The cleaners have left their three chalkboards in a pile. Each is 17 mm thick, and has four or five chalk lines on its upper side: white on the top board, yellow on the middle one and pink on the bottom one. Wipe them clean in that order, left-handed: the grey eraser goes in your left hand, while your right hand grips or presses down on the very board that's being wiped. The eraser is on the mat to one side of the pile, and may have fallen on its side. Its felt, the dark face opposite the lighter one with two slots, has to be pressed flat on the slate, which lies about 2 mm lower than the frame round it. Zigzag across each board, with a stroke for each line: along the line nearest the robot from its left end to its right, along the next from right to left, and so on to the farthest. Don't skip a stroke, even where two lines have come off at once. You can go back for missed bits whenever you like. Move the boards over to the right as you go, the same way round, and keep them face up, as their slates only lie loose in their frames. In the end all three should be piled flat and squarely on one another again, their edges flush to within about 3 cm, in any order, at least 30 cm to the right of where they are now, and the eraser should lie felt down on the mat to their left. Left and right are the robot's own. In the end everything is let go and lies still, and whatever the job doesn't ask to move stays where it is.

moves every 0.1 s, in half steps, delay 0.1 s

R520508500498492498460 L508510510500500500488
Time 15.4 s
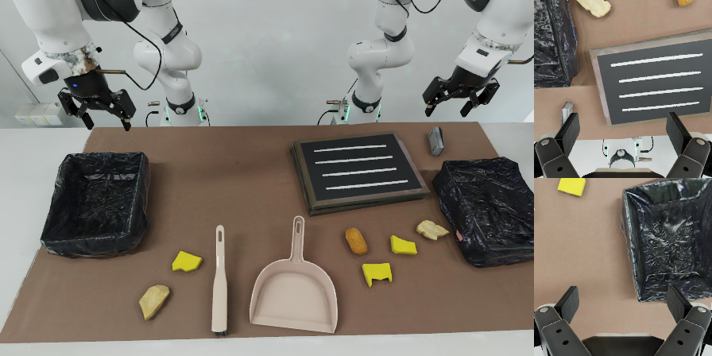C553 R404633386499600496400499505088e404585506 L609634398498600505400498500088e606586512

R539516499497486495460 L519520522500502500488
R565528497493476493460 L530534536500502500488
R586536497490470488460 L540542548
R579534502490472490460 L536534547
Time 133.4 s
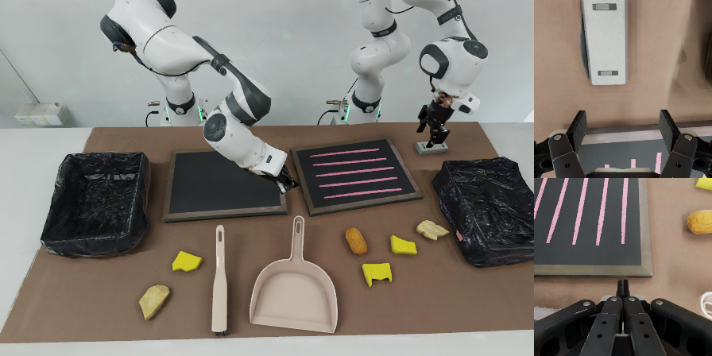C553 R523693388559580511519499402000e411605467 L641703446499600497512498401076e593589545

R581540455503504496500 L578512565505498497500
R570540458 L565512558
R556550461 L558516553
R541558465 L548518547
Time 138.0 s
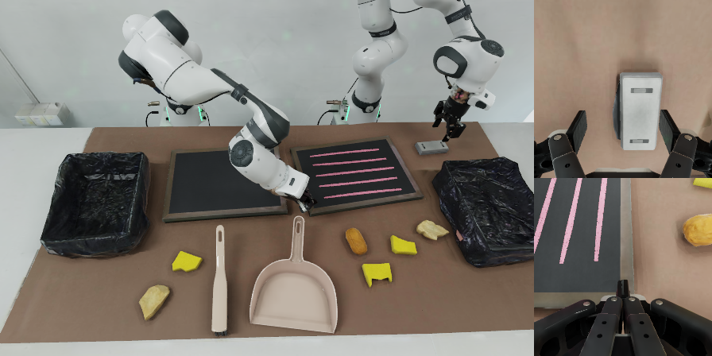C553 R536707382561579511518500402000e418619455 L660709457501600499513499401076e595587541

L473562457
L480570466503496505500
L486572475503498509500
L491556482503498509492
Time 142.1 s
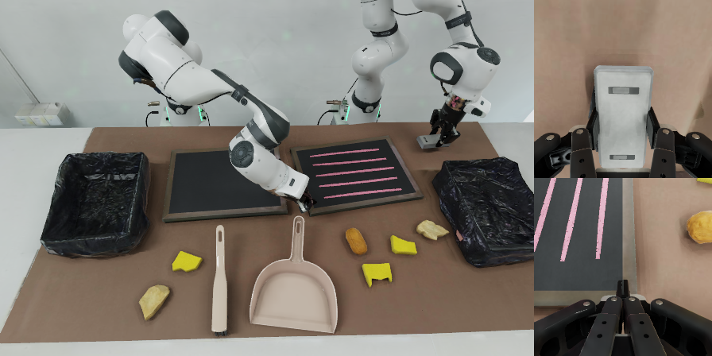C553 R536709383560579511518501402000e418619455 L654710452499600499515499401049e596587538

R499524496 L422482492502496500490
R501522496 L416496495502494500490
R503520494 L413502497502494500490
R503520494 L407502496502494498490
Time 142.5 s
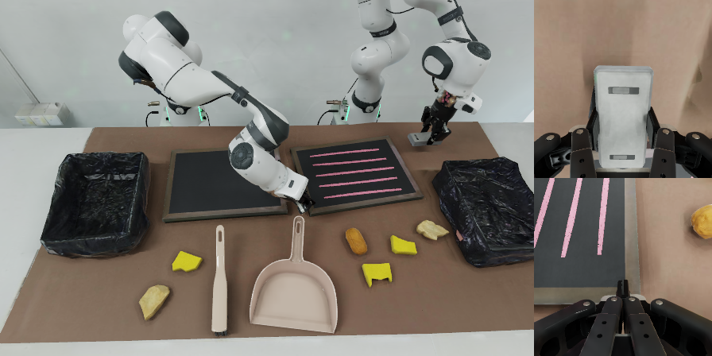C553 R535711383559580512518501402000e418619455 L642707450498600499514499401049e592589545

R503520494 L405500497502494498490
R503520492 L409498498502494498490
R503522492 L409496498500494498490
R503522492 L407498498500494498490
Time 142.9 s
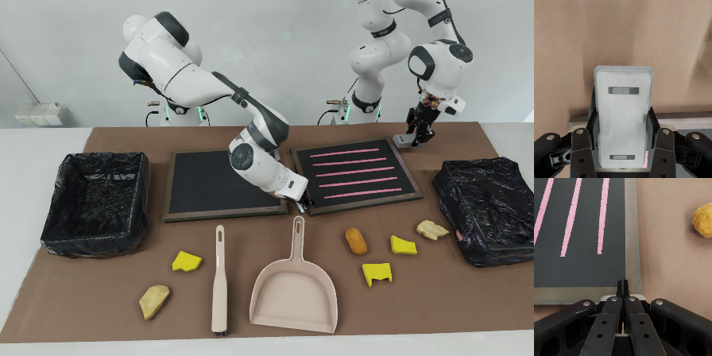C553 R535711383559580512518502402000e418620455 L627707448497600499515500401049e591590550

R503520492 L413498499500494498490
R503520492 L409498498500494498490
R503522492 L409498498500494498490
R503520492 L425498499
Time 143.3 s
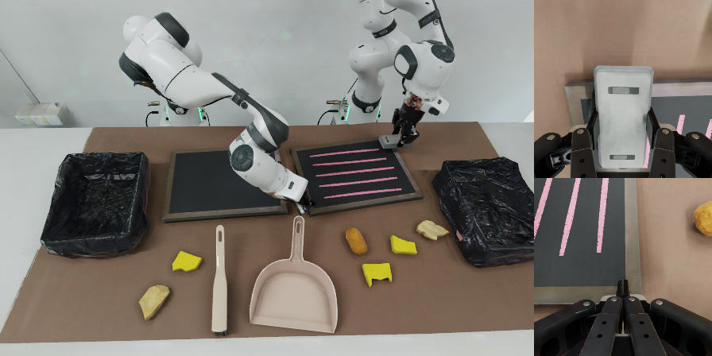C553 R535712383559579512518502402000e418620455 L613707447496600498515499401049e590592554

R503522494 L431502498
R503520494 L439504499
R503520494 L445506498
R501520492 L458514499e491498492
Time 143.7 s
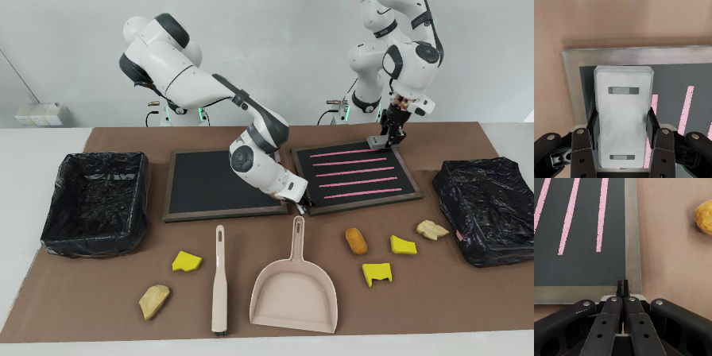C553 R535713383560579512518502402000e418620454 L603708447496600499516499401049e591592556

R501520492 L470520497e491496484
R501520492 L480526497
R501520492 L489526496
R501522492 L495526495502494498490
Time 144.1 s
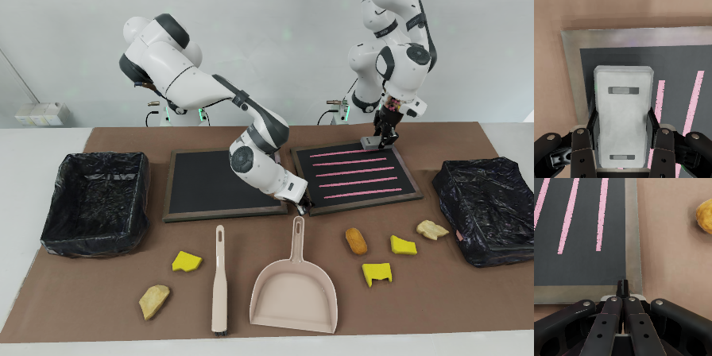C553 R535714383560579512518502402000e418621454 L600709447496600498515499401049e590593556

R501522492 L495528493502494500490
R501522494 L495528491
R501520494 L495530491
R503516494 L494530491
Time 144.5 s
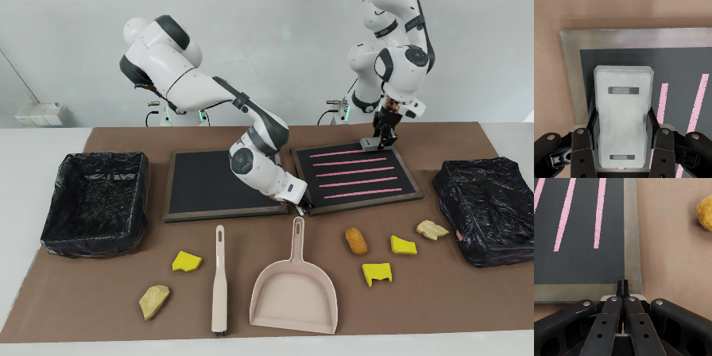C553 R535716383560579512518501402000e418621454 L600711448496600498516499401049e590593556

R503514496 L494524491
R503512496 L492520490
R501512496 L492516490
R501512496 L492514490
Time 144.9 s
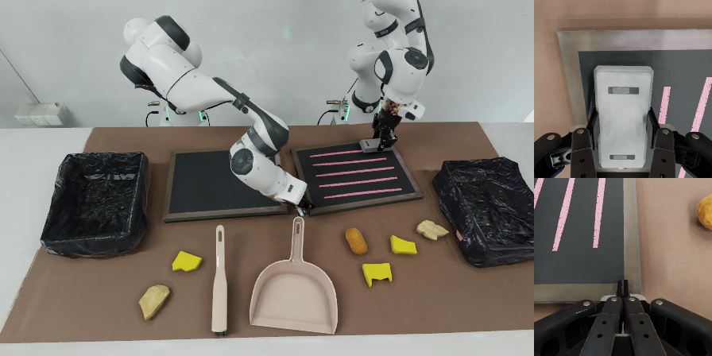C553 R535716383560579511517501402000e418622454 L600713448496600498517499401049e590592554

R501512496 L492512490
R501512496 L494512491
R500512498 L494512491
R500512500 L495508493
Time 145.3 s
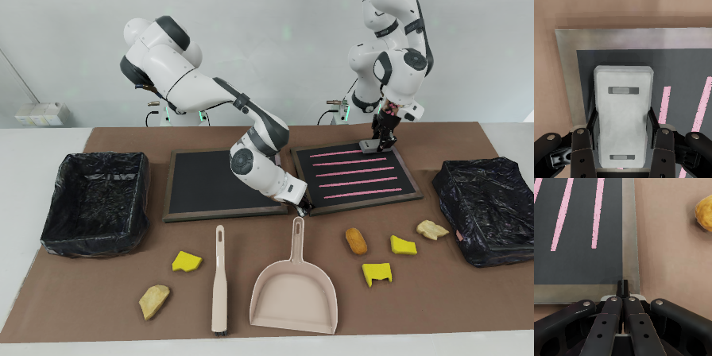C553 R535716382560579511517500402000e419622454 L600714447496600498517499401049e591591553

R498512500 L497504493
R498512500 L499498494
R498512500 L501496494
R498512500 L502494498
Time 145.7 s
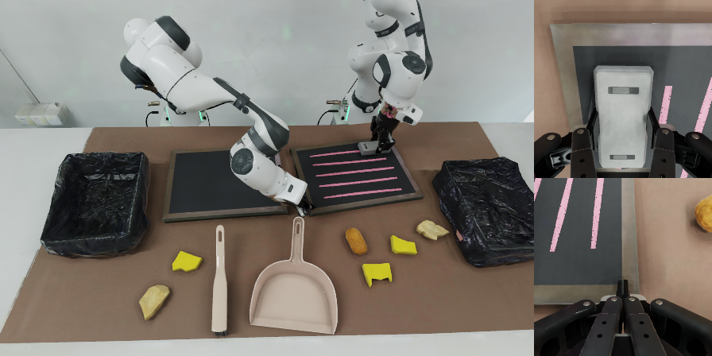C553 R536716382560579510517500402000e419622454 L599715447496600499518500402049e591590550

R498512500 L504496501
R498512500 L504498503
R498512500 L503498505
R498512500 L501498504
R498512500 L501498504
R498512500 L501498504
R498512500 L501498504
R498512500 L501498504
R498512500 L501498504
R498512500 L502498502
R498512500 L502498502
R498512500 L502498502
R498512500 L496504501
R498512500 L490510500
R498512500 L476514498
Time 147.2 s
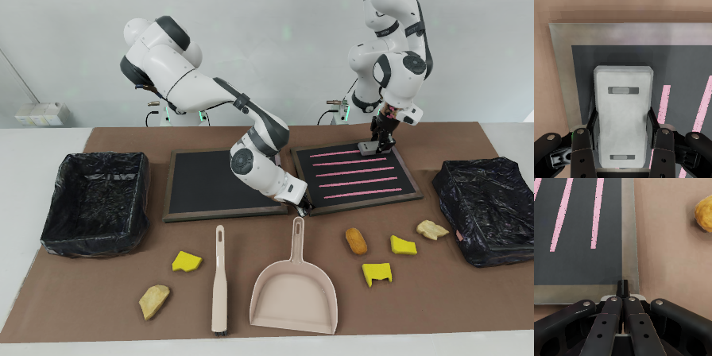C553 R536716382560579510517500402000e419622454 L599715446496600500518500402049e591590550

R498512500 L464516496
R498512500 L441516491
R498512500 L421516488
R498512500 L402514483
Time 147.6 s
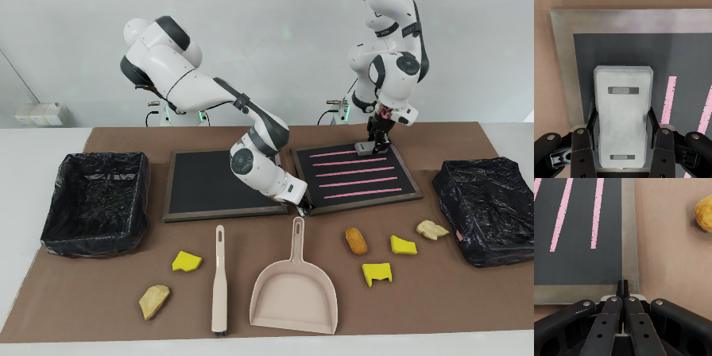C553 R536716382560579510517500402000e419622454 L594716447498600500518500402049e590590550

R498512500 L390514478
R498512500 L388514476
R498512500 L386516476
R498512500 L385516475501500506490
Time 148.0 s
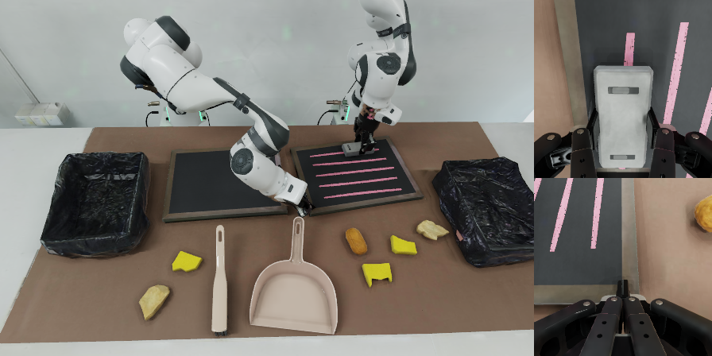C553 R536716382560579510517500402000e419622454 L580716445500600498517498402049e590590549

R498512500 L386516476503500507490
R498512500 L385516475503498507490
R498512500 L383516475503498505490e496484422
R498512500 L385514475e494486420
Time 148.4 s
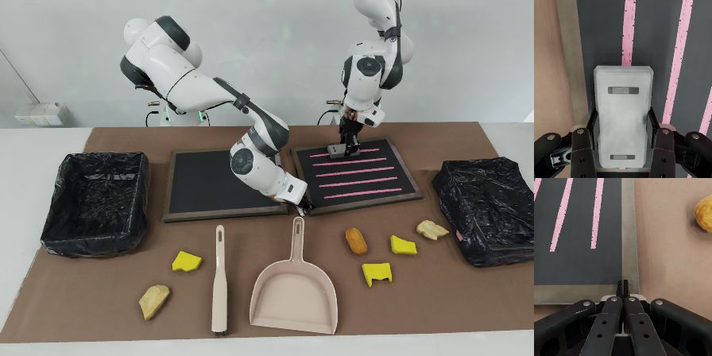C553 R536716382560579510517500402000e419622454 L568716444500600498517498402049e589589545

R498512500 L387514474504500503490
R498512500 L390512468
R498512500 L396512467504500501490
R498512500 L416506445
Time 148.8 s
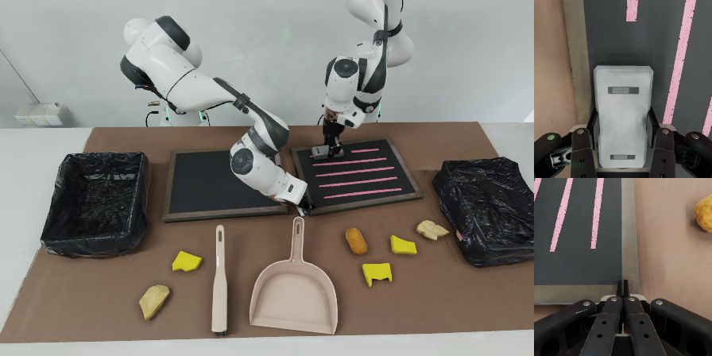C553 R536716382560579510517500402000e419622454 L553716442502600498517498402049e587588538

R498512500 L436498426504498501490
R498512500 L480502419506498501490
R498512500 L512510423508498503490
R498512500 L541516452507498505490
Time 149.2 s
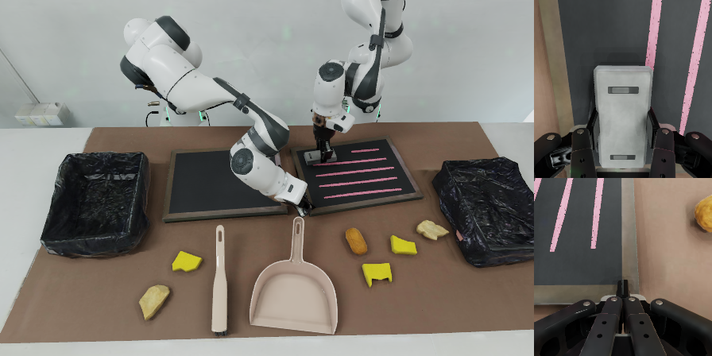C553 R536716382560579510517500402000e419622454 L548715434506600497517496402049e587587528

R498512500 L558518480507500505490
R498512500 L572514496505502505490
R498512500 L582508506
R498512500 L591506512
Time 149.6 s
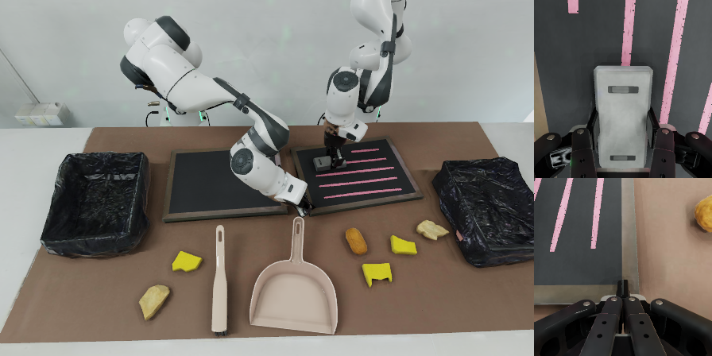C553 R536716382560579510517500402000e419622454 L557717429505600501519500402049e589587523

R498512500 L571504515
R498512500 L574502519
R498512500 L577500522
R498512500 L588500522
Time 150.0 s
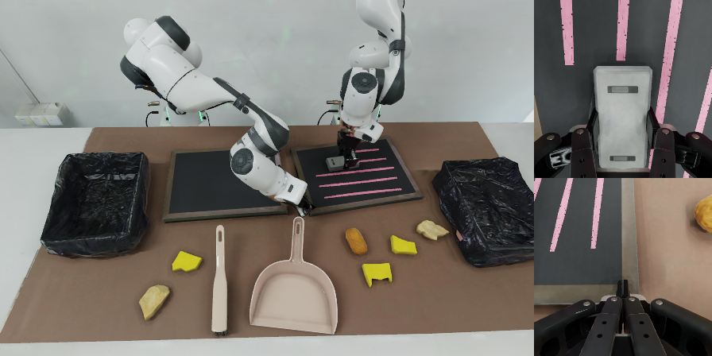C553 R536716382560579510517500402000e419622454 L568717430504600502519501402049e589587526

R498512500 L568500518
R498512500 L568500518
R498512500 L570498518497502506490
R498512500 L582498519497502508490
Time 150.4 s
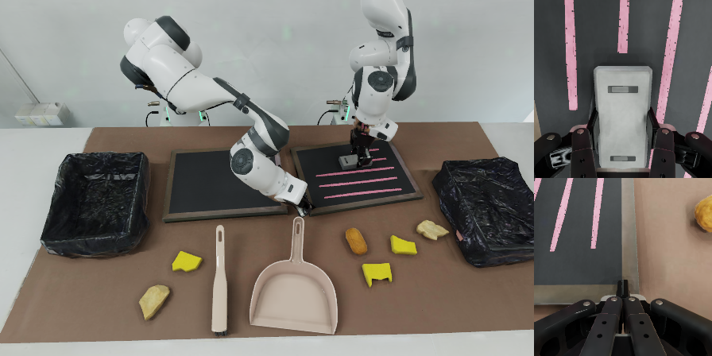C553 R536716382560579510517500402000e419622454 L580717431504600502519501402049e589587530

R498512500 L564498515497502508490
R498512500 L567500514495502505490
R498512500 L571500515495504505490
R498512500 L583500515495504505490
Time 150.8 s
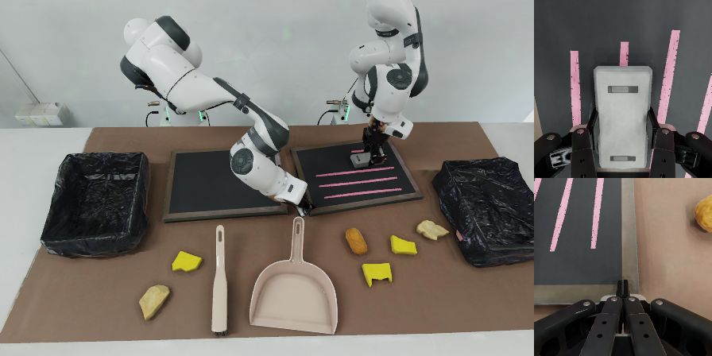C553 R536716382560579510517500402000e419622454 L591716434502600502519501402049e590587533

R498512500 L565502510495502505490
R498512500 L558500482495502505490
R498512500 L549500454495502507490
R498512500 L537500452495502507490
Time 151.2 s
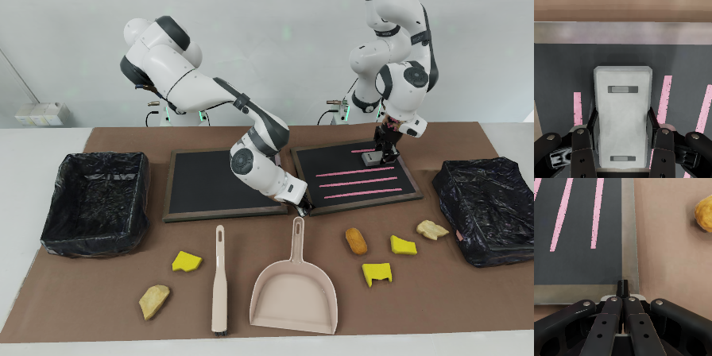C553 R536716382560579510517500402000e419622454 L601716434501600501519501402049e591587534

R498512500 L516508434497502508490
R498512500 L494518420499504508490
R498512500 L460526430501504506490
R498512500 L433530443503504507490
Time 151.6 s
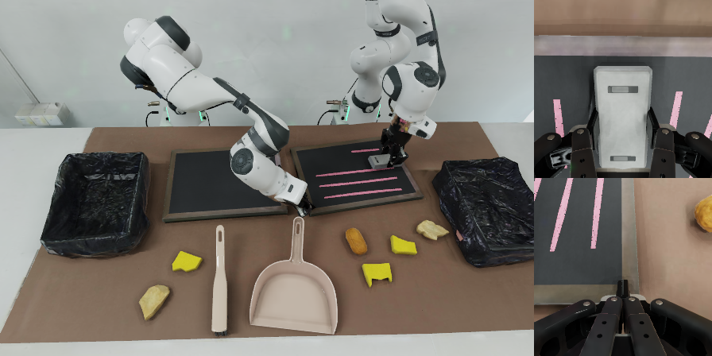C553 R536716382560579510517500402000e419622454 L604714427499600498518498402049e592586529

R498512500 L414530460
R498512500 L404526471
R498512500 L399520476
R498512500 L418516479
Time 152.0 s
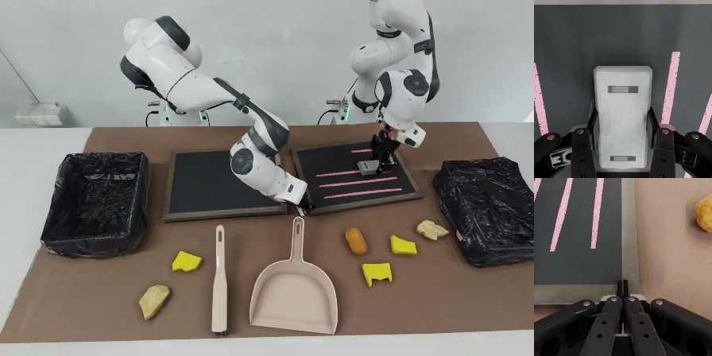C553 R536716382560579510517500402000e419622454 L593716423497600500518500402049e594586524

R498512500 L417516477
R498512500 L415516475
R498512500 L404518471
R498512500 L417520473
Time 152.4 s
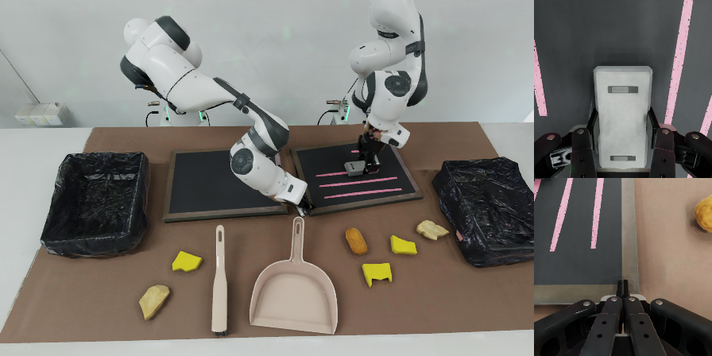C553 R536716382560579510517500402000e419622454 L581716423498600500517500402049e593586522

R498512500 L413520472500500502490
R498512500 L410518472
R498512500 L397518472
R498512500 L411516474501500504490
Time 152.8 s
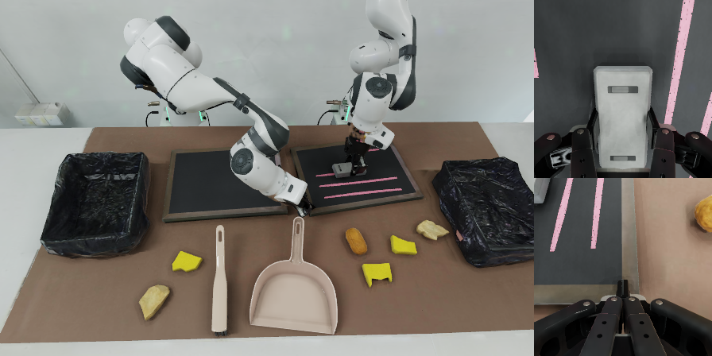C553 R536716382560579510517500402000e419622454 L570716421500600499517499402049e593586519

R498512500 L409518474502500502490
R498512500 L405518473
R498512500 L395518473
R498512500 L408518478503500505490
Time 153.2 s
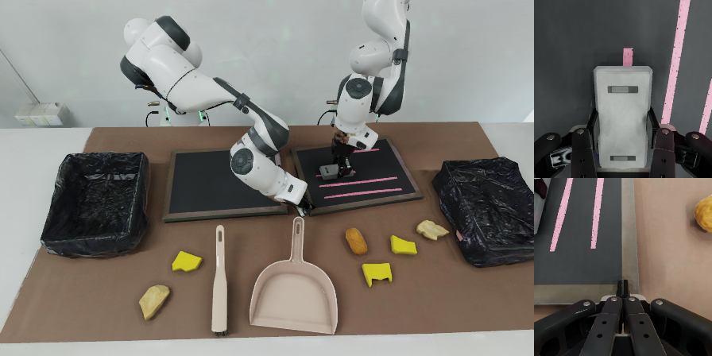C553 R536716382560579510517500402000e419622454 L558716419502600498517497402049e594587513

R498512500 L431510455506500503490
R498512500 L451504430506498501490
R498512500 L488508421506498501490
R498512500 L514518421508498503490
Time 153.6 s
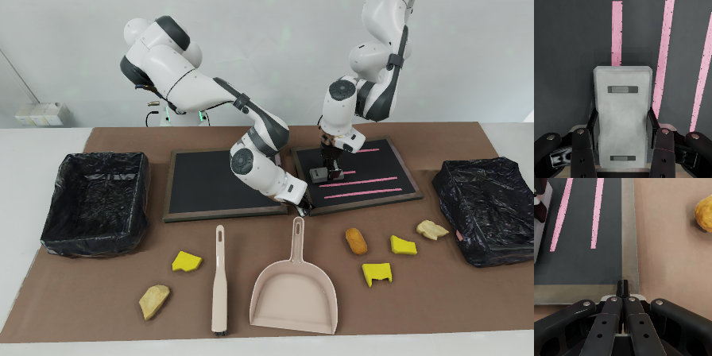C553 R536716382560579510517500402000e419622454 L550714412505600497517496402049e598588504

R498512500 L544528449508498503490
R498512500 L563530477508498503490
R498512500 L576524495506502503490
R498512500 L586518505
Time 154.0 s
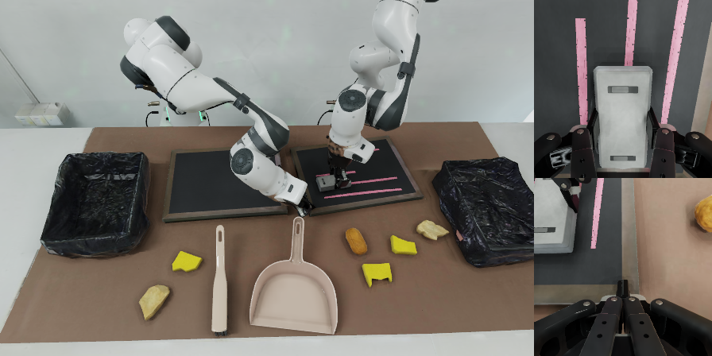C553 R536716382560579510517500402000e419622454 L557715406505600500519499402049e601589499

R498512500 L591514512
R498512500 L571508513
R498512500 L574504515
R498512500 L578504518
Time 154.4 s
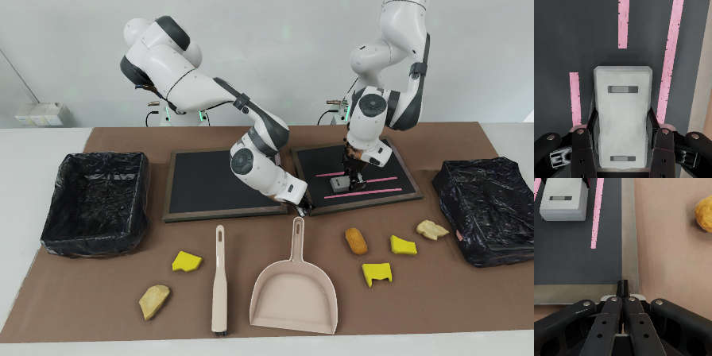C553 R536716382560579510517500402000e419622454 L569717407505600502518502402049e602589501

R498512500 L591504516
R498512500 L573504513
R498512500 L575504511495500503490
R498512500 L575504513495502505490
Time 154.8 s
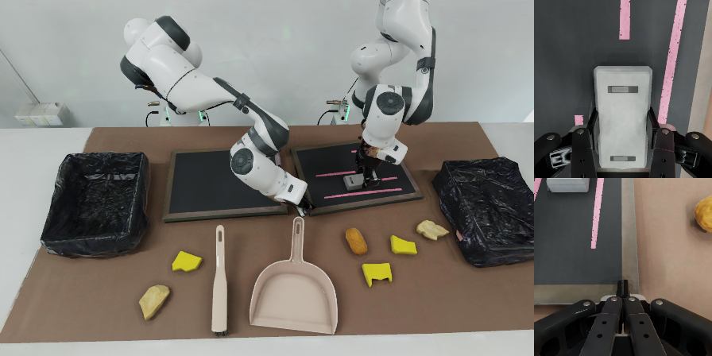C553 R536716382560579510517500402000e419622454 L581716409505600503518502402049e601587506

R498512500 L587504513495502507490
R498512500 L571504511495502507490
R498512500 L575504511493500505490
R498512500 L575506513493502505490
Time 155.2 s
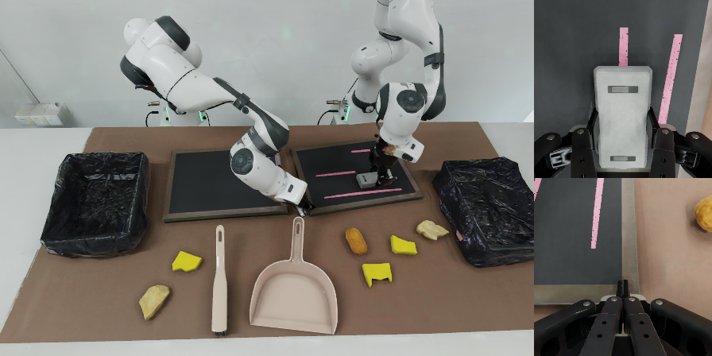C553 R536716382560579510517500402000e419622454 L594716411502600502518502402049e600586509

R498512500 L585506515495502505490
R498512500 L569506514495502505490
R498512500 L553504485495500505490
R498512500 L538500458495502507490
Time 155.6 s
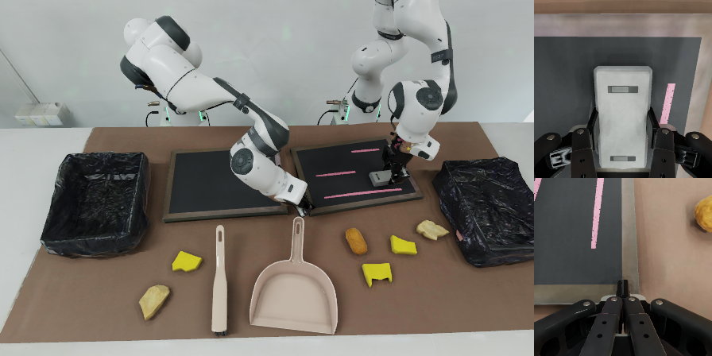C553 R536716382560579510517500402000e419622454 L604716412501600502518502402049e601586511

R498512500 L503506436494502509490
R498512500 L476514419496502509490
R498512500 L443524431498502510490
R498512500 L420534447501502508490
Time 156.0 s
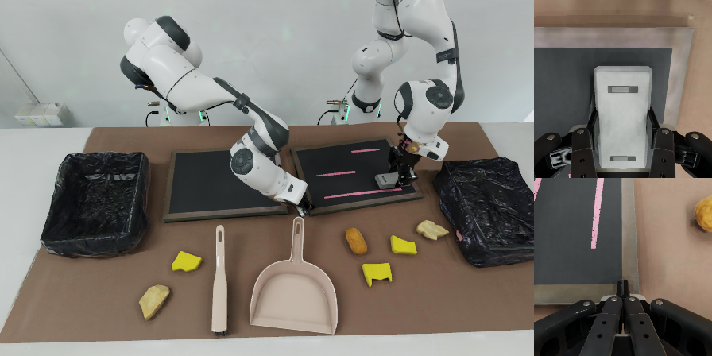C553 R536716382560579510517500402000e419622454 L606713406500600499518499402049e602586509

R498512500 L403534464501502506490
R498512500 L395530473
R498512500 L394524477
R498512500 L397522476
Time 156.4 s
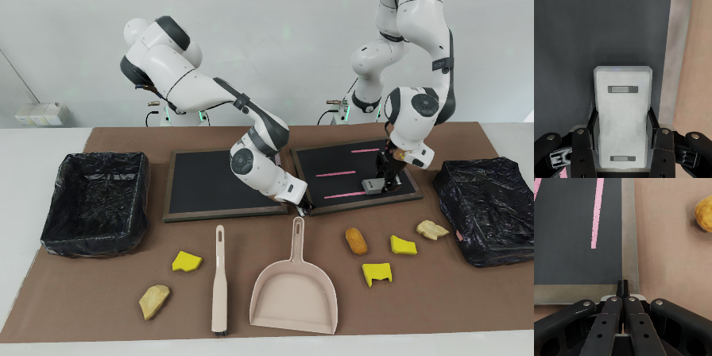C553 R536716382560579510517500402000e419622454 L591716403498600500517500402049e604588504

R498512500 L399522472
R498512500 L400524470
R498512500 L398524468
R498512500 L396526467502498502490
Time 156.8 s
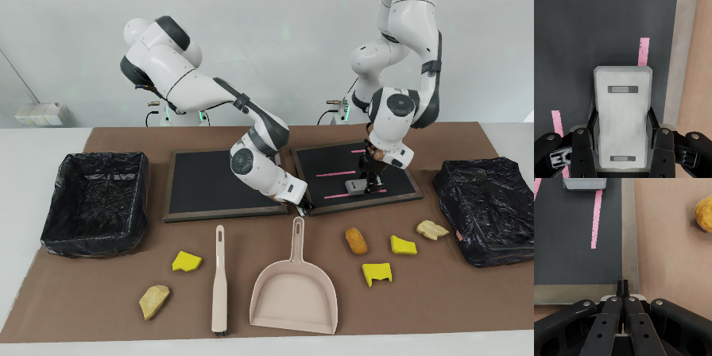C553 R536716382560579510517500402000e419622454 L577715402499600499517499401049e603588501

R498512500 L396526467
R498512500 L423524474
R498512500 L431524478504500501490
R498512500 L439524477
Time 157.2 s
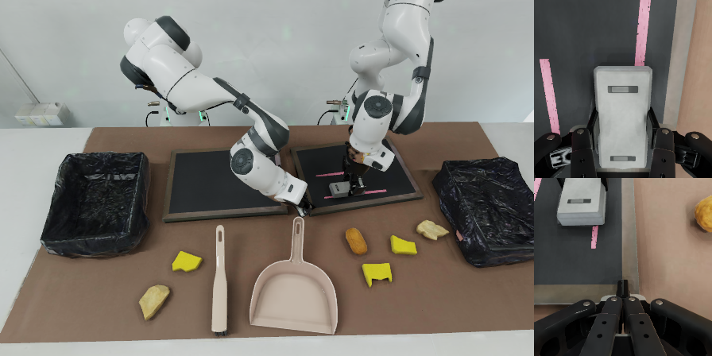C553 R536716382560579510517500402000e419622454 L564716399500600498517498402049e603590496

R498512500 L439522479
R498512500 L441524479
R498512500 L448524483
R498512500 L458524482
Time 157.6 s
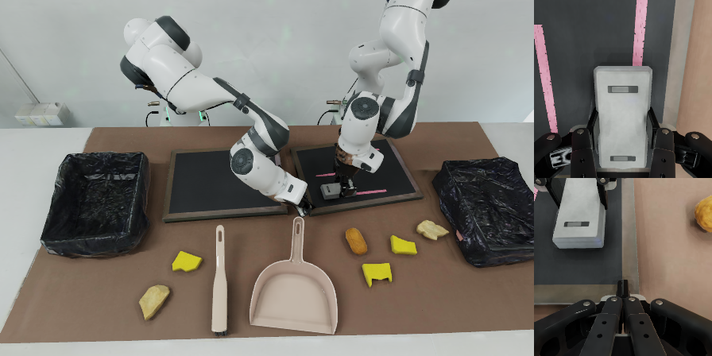C553 R536716382560579510517500402000e419622454 L558715398501600498517498402049e603591493

R498512500 L466524484
R498512500 L470514485
R498512500 L472504487
R498512500 L478506488
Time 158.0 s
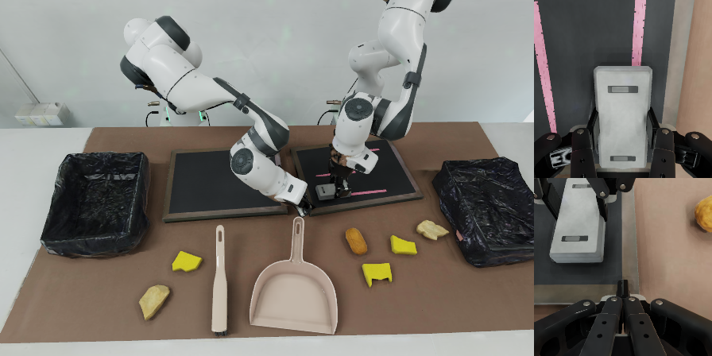C553 R536716382560579510517500402000e419622454 L554715397500600498517498402049e603592491

R498512500 L481510491
R498512500 L487516492
R498512500 L489520494
R498512500 L489520494
